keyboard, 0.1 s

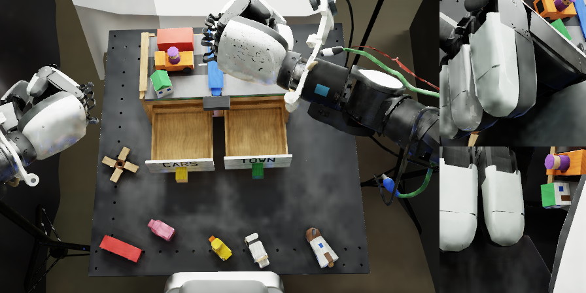R 11 608 443, -20 72 67, 97 26 1, 28, tips 39 99 68, 41 45 73, 22 74 4, 36 74 -10, 49 73 -28. L -305 655 355, -35 56 75, 93 9 37, 32, tips 25 -100 84, 23 -41 86, 23 -73 23, 39 -70 12, 57 -68 2. Camera 839, -4 94 35, 100 5 0

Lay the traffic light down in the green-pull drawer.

R> d6 f3 w2 i4 q2 l2 z7 L> z6
